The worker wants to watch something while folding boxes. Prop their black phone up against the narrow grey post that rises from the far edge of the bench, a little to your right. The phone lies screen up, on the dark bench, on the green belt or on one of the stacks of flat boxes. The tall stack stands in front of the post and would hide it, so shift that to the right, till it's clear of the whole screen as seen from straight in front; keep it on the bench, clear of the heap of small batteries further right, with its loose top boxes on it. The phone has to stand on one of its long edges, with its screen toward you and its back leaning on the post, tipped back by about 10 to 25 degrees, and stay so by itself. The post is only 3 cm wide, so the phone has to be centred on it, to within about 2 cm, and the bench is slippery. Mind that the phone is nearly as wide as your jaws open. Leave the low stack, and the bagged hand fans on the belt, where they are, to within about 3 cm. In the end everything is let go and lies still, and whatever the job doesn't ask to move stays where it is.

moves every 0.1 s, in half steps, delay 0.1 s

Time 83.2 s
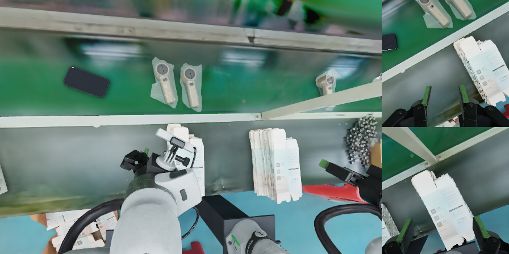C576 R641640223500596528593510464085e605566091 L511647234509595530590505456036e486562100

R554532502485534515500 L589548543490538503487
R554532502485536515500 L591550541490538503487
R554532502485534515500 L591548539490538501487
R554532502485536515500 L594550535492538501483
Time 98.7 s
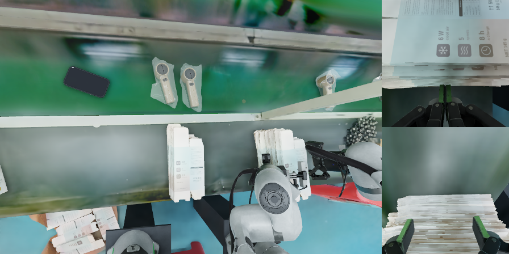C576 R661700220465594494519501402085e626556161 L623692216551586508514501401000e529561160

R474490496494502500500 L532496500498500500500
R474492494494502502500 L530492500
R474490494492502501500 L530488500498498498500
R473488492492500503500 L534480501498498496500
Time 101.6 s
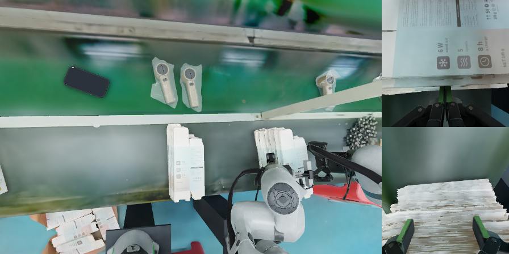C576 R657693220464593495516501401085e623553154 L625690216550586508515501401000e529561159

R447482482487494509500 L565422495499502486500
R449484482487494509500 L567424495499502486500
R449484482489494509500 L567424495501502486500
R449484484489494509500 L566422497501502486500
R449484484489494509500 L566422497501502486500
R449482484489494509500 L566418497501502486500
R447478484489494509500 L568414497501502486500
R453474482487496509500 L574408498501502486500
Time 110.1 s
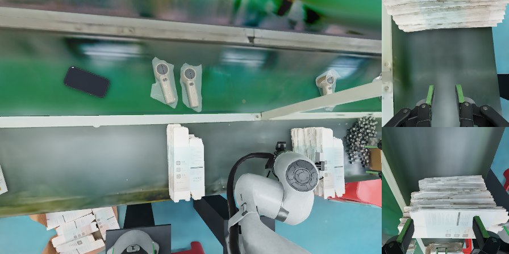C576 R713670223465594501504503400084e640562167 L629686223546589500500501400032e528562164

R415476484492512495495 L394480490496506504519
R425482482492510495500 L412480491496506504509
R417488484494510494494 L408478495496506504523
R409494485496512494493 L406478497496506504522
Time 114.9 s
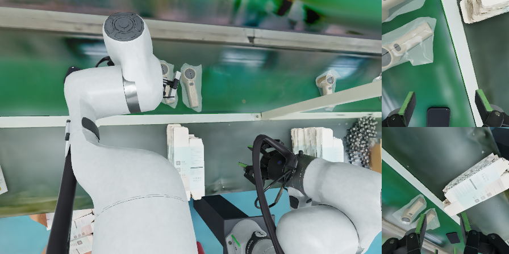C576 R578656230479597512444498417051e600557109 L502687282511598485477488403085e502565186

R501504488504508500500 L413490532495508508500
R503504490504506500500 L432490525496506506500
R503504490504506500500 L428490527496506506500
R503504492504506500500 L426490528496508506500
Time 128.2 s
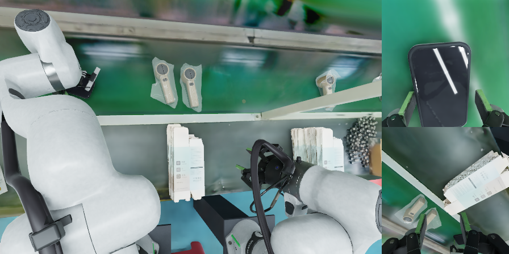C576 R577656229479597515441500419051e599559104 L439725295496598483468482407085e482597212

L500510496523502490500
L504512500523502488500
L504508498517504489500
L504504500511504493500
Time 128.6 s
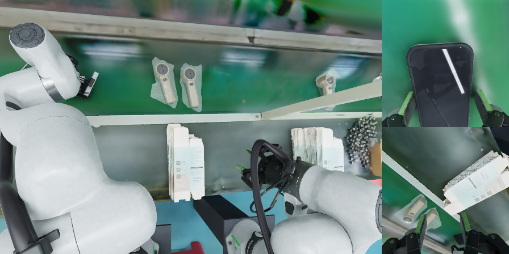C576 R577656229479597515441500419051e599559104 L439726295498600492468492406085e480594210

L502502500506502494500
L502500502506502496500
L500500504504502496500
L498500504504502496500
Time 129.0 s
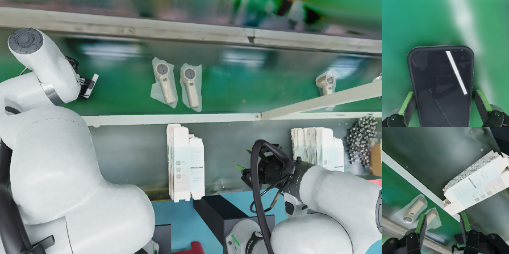C576 R577656229479597515441500419051e599559104 L439726294499600494467494406085e479593209

L498500504
L496500502
L496500502
L496500500
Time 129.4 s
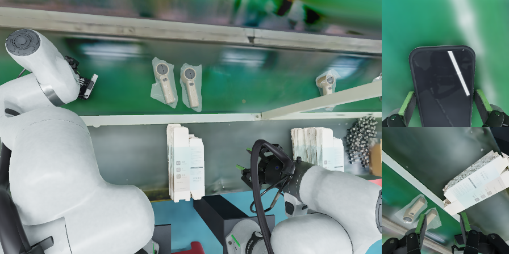C576 R577656229479597515441500419051e599559104 L439726295501600496466497406085e479592209

hold
hold
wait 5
L500500500500500500494
L500498502500500500494
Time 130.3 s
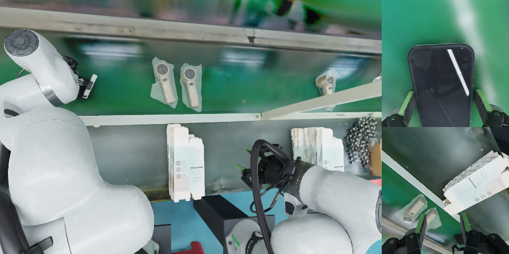C576 R577656229479597515441500419051e599559104 L439726294501600496466497406084e479592209

R496498504498500500500 L500498500500500500460
R493498508496500502500 L502502500500500500460
R480496521490502503500 L502490500500500500460
R469494534485502507500 L502480500500498500460
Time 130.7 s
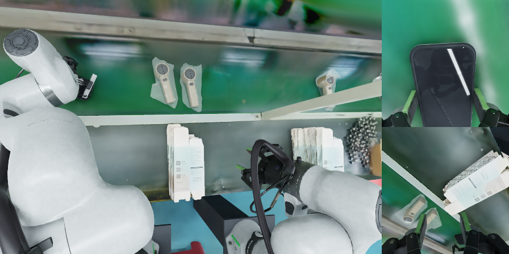C576 R577656229479597515440500420051e599559105 L439726295501600496466497406079e479592209

R458494545481502509500 L502450500500496498490
R454496551477500510500 L502420500498494496490
R460498545477500508500 L504418496498492496490
R462500545477500508500 L513406493496488494490
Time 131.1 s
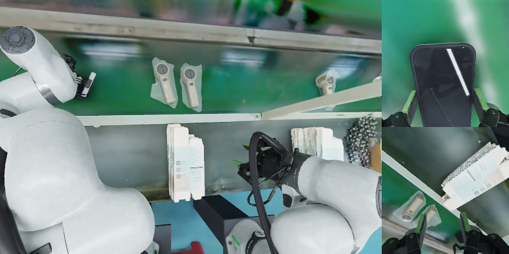C576 R573655233476596512439494421051e599556112 L438721295502600497467498406079e479590207

R462498545477500508500 L523402490497482492490
R467498540479500506500 L525416488497480492490
R462498545477500506500 L541422487495472488490
R460498549475500508500 L559428484495464484490
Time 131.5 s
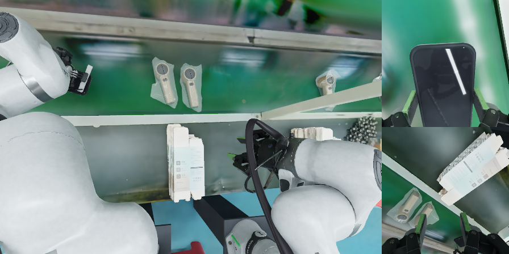C576 R568654238472596505438486422051e600553122 L440709296505600497472499404079e480584203

R454496555473500508500 L579438486494454479490
R451496559473500510500 L593444485494450477490
R464498547477500508500 L573458487495462482490
R464500547477500508500 L573460485493462481490
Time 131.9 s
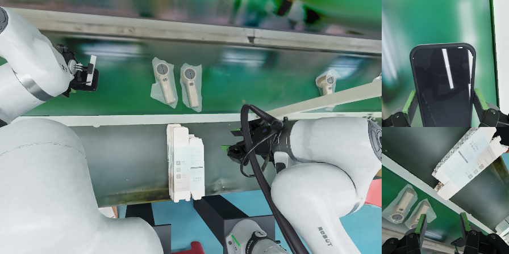C576 R563653244468595498438477425051e602551133 L450701295516599498490500400079e481579200

R462498547477500508500 L577458486494456479490
R456496553475500508500 L588454483494450477490
R452494557475500510500 L596450481494448475490
R451496559473500510500 L598446475494448475490
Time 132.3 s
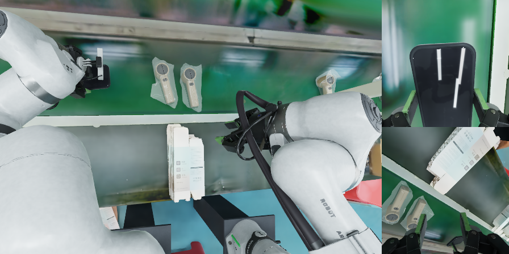C576 R558653249464593491438469428051e603551144 L461697294526597501510498401079e483575196

R451496560473500512500 L598446471492446473490
R451496562473500512500 L595446465492446475490
R451496562473500512500 L591448463494446475490
R451496562473500512500 L589450459494446475490
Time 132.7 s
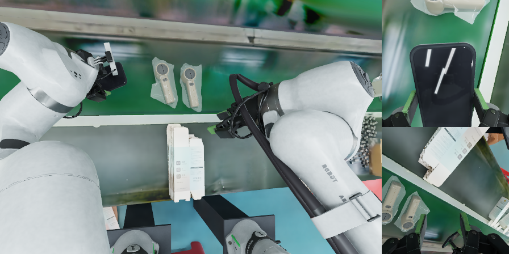C576 R552652256459590482438459433051e605553157 L475692291538592506533492406079e485570191

R451496560473500512500 L588452454496444478490
R451496560473500512500 L586452450494444477490
R451494560473500512500 L584452446494444477490
R449494560475500512500 L584450444494446477490
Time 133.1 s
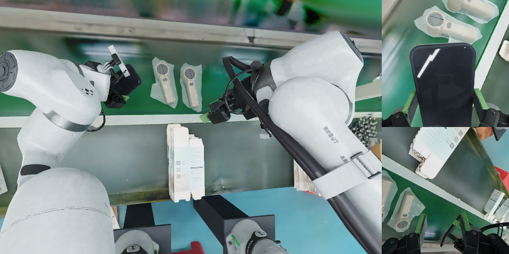C576 R546651263454585474439449439051e607557170 L488687285547587515554485417079e488563182

R449496562475498512500 L583450442496446478490
R460498547479498510500 L557460456495460484490
R462498547479498510500 L557460456495460484490
R460498547479498510500 L561458457495456482490
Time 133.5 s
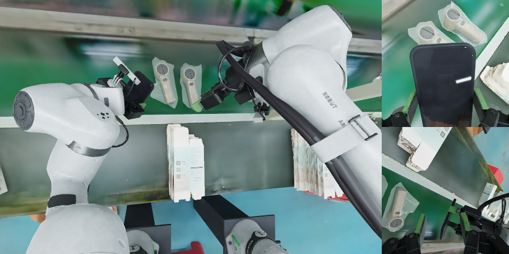C576 R540650270450580468441441445051e608563181 L499683278552581525569477431079e491558172

R469496538483498509500 L548464470497464486490
R465496541483498509500 L557460464495462486490
R462496545481500511500 L563456463495458482490
R469498536483498509500 L550460472497466486490
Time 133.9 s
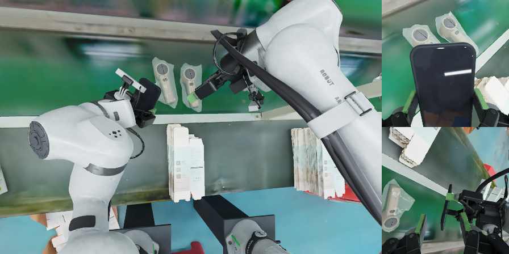C576 R535649275447576463442435450051e608569189 L506680272554577533578470445079e493555164

R464508529483498509500e482556559 L559458466497464484490
R458518523485498509500e478552552 L563454463495458482490
R463514515487498507500 L550458474497466484490
R454526499489500507500 L535464483497478490490
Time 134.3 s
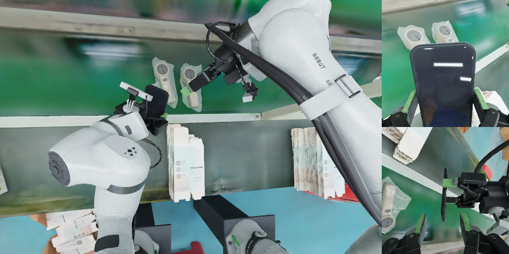C576 R531651278446573459443432454051e606574195 L514677267554573542583462459079e495552156

R451538484491500507500 L516470497498488494490
R448548476493500508500 L506474506498490496490
R450554474493502508500 L505478512498492498490
R456552475496502506500 L505480514498494498490
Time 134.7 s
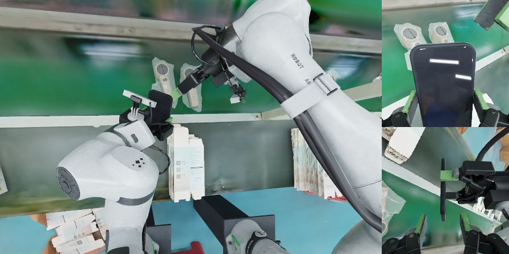C576 R525655276446572457444430455051e603576197 L517675264553572544584460464079e496552151

R469536482496502506500e480502498 L507482513
R475528486497502508500e480500496 L505486510
R479524488499502508500 L503492510
R481524487500500506500 L499498508
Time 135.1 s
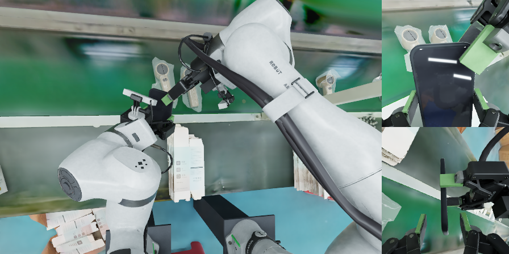C576 R520661273445571456444430457051e601577197 L518673265553572545585459466079e497551150

R483522487500500506500 L498502506
R485518487502500506500 L496504502
R485518489501500508500 L496506502
R487518487501500508500 L496506502
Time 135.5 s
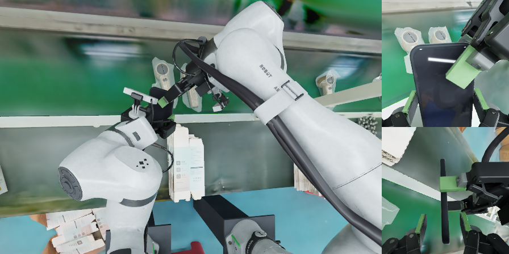C576 R518664272445571456443430457051e599577197 L518672265553572545585459466079e497551149

R487516487499500508500 L498506502
R489512489500498506500 L498506502
R491508491500498506500e488496495 L500504502
R492504495502500506500e488496495
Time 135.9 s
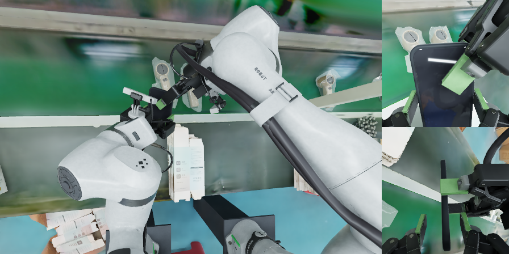C576 R517666270445571456443430457051e599577197 L517673265553572545585459466079e497551150

R494504496502500506500
R496500496501498508500
R498498496501498508500
R500498496
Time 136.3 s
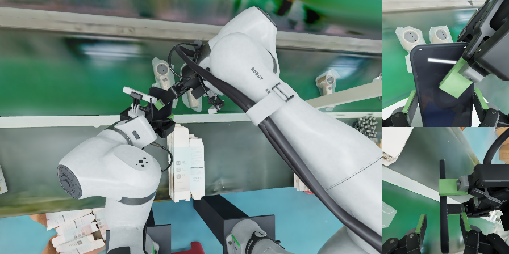C576 R516666271444571456444429457051e597577196 L517673266553572545585459466079e497551150

R500500494
R500500494
R500500494
hold
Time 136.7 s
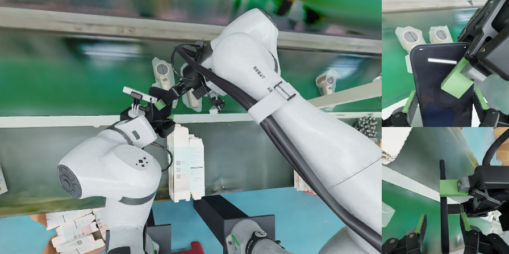C576 R516666270443569456446428456051e598576196 L517673266553572545585459466079e497552150

hold
hold
hold
hold
R500500502500500500460
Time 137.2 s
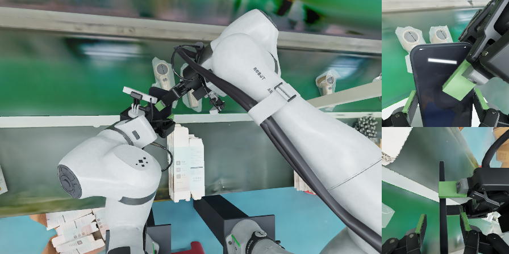C576 R516666270443569456446428456051e598576196 L517673266553572545585459466079e497552150

R498500502500500500460
R498500502500500500460
R498500502500500500461
R500500502500500500471
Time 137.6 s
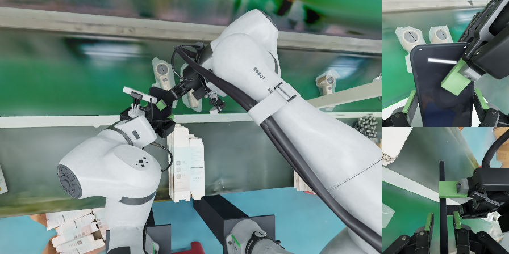C576 R516666270443569456446428456025e598576196 L517673266553572545585459466079e497552150

R500500502500500500480
R500500502500500500489
R500500502500500500489
R500500502500500500489
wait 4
L500500498500500500514
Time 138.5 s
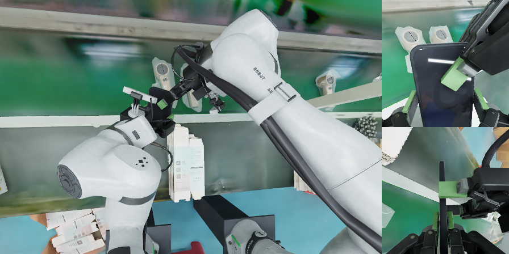C576 R516666270443569456446428456011e598576196 L517673266553572545585459466079e497551150

L500500498500500500506
L500500498500500500506
hold
hold
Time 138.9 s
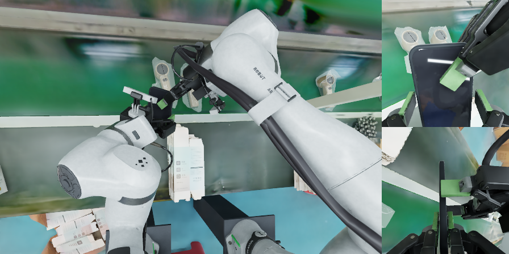C576 R516666270443569456446428456011e598576196 L518673266553572545584459466085e497551150

L498504498
L498504498
L498504498
L498504498
L498504498
L489490489
L479476482
L462456469
L451438458
L449432452
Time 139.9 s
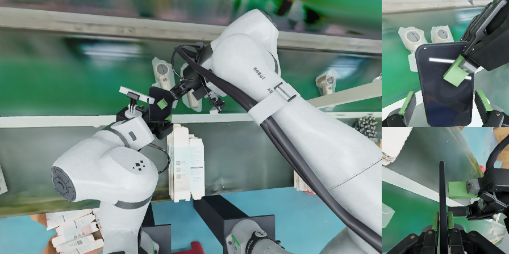C576 R516666270443569456446428456011e598576196 L514670265552573544585460466085e496551147

R506502498500498496490 L440434449
R514504497500496494490 L434442449
R520506496501494492490 L435450453
R541510489501486486490 L429458457
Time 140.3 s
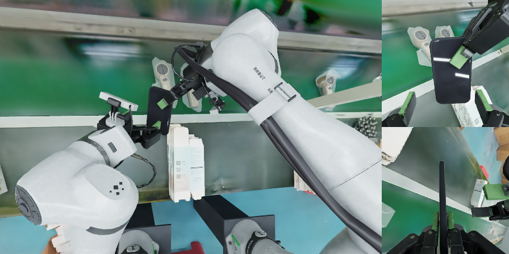C576 R516666270444570456446428456011e597576196 L504662259552573545585461466085e496551136

R559512484504480480490e488496493 L425464462
R570512481504476478490e486496493 L424470466
R582514476504472474490 L450478476
R590514471504468470490 L475486486
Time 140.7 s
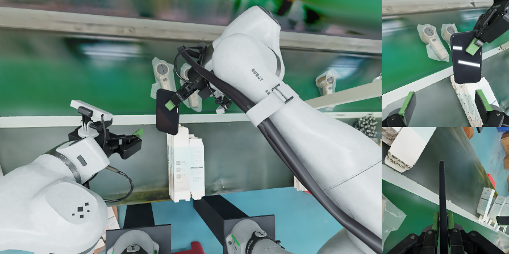C576 R524669269453575453444434450011e597576196 L492657254552573545585461466085e496551129

R580508472504472474490 L496490494
R584506472504470474490 L504494496
R592504471506468472490 L504496498
R582502472504472476490 L504496498
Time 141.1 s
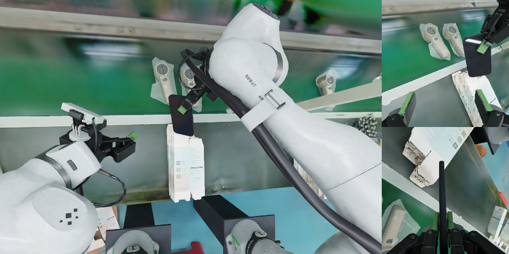C576 R535672267469581450444442441011e596576195 L490656253552573545585460466085e496552128

R587502468504470474490 L502496498
R595504465504468472490 L502494500
R585504466504472474490 L502496502
R589504463504470472490 L504496502
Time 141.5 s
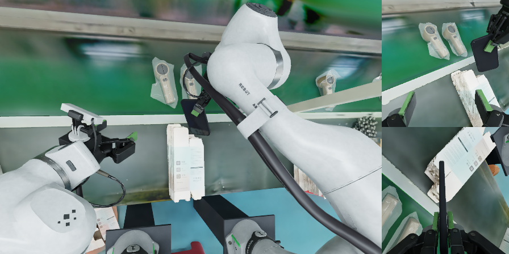C576 R546674265486585449446451432011e595575195 L490656253552573545585459466085e496552128

R597506459504468472490 L504498502
R587502458504472474490
R594502457504470474490
R600502455506468472490
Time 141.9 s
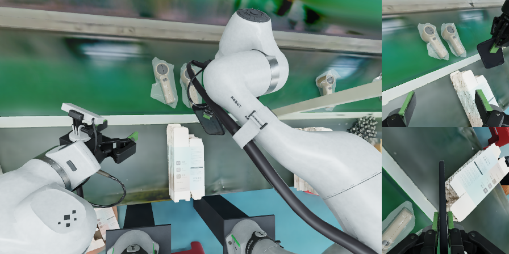C576 R557677263503587451450459424011e595574193 L491655253553572544585459466085e496552128

R589502459506472474490
R591504461506470474490
R597506461508468473490
R587506466506470476490
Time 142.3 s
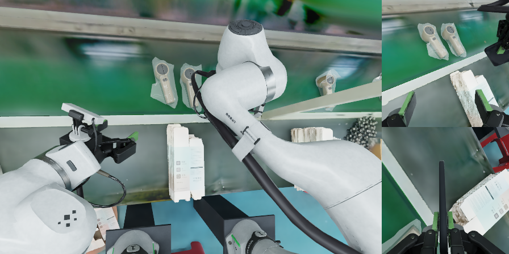C576 R569679260521586454455467417011e594571190 L491655253553572544585459466085e496552128

R591506463508470477490
R597506463508468475490
R587504466508470477490
R591504463506468476490
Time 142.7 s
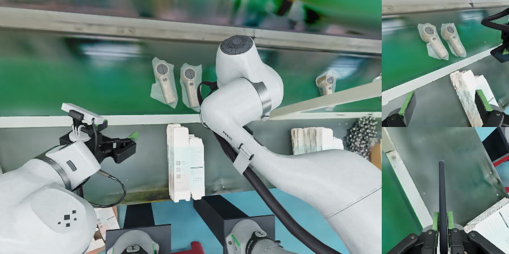C576 R581681258537584460463474411011e594568186 L491655253553572544585459466085e496552128

R595504463506466474490
R585502466506470478490
R589502465506468476490
R593502465508466475490
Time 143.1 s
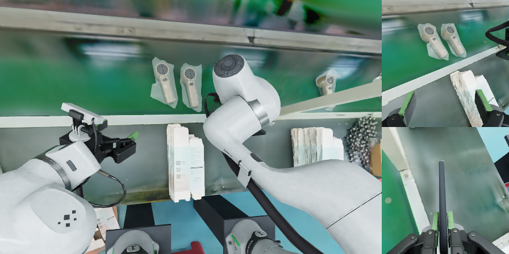C576 R592684255552579468472480406011e595566183 L491655253553572545585459466085e496552128

R583500468508468479490
R587502466508468477490
R591502465508468475490
R579500468508472477490
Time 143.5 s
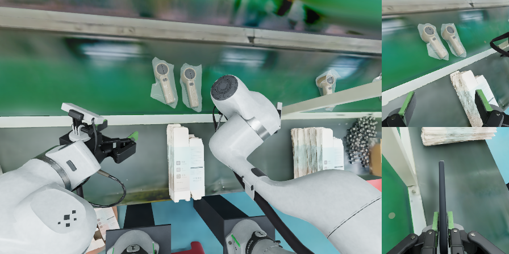C576 R604686253564573478484485402011e596564180 L491655253553572545585459466085e496552128

R582502474510472479490
R580502482510472479490
R573500487507476483490
R560502497507482486490
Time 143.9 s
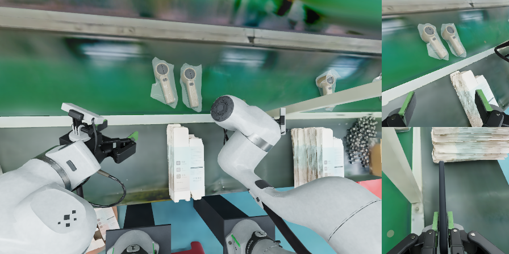C576 R616688252575566488495488401011e597562178 L491655253553572545585459466085e496552128

R546500507505486492490
R537498513504490494490
R531500514504492496490
R527502514502494496490
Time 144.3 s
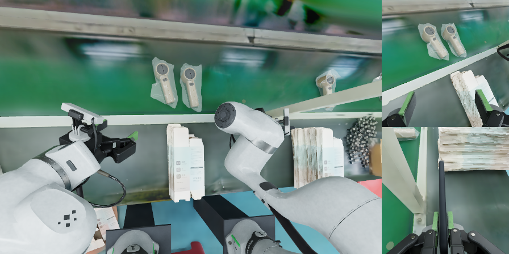C576 R622689253578563493499490401011e598562178 L491655253553572545585459466085e496552128

R525506514502494496490
R525508514502494496490
R525508516502494496490
R523508518502494498490
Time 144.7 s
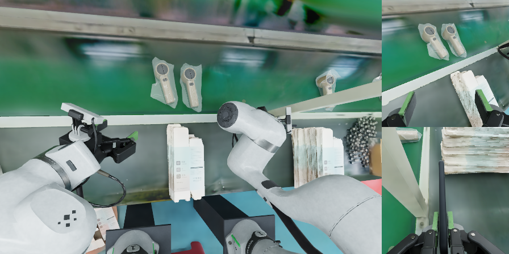C576 R624690254578562494500491400011e598563178 L491655253553572545585459466085e496552128

R519504515502494498490
R515502513
R511500511
R509500511
